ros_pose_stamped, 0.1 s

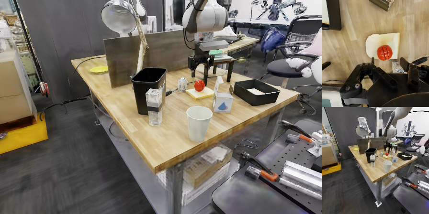R 641 -127 107, -1 0 -100, 26 97 0, 72. Camera 9 565 444, 71 -49 -50, -58 -82 -3
pose: {position: {x: 0.6413, y: -0.1272, z: 0.1072}, orientation: {x: -0.131, y: -0.991, z: 0.000, w: 0.005}}
gripper: {position: 0.0722}

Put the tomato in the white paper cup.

pose: {position: {x: 0.6452, y: -0.1274, z: 0.0945}, orientation: {x: -0.130, y: -0.991, z: -0.002, w: 0.002}}
gripper: {position: 0.0720}
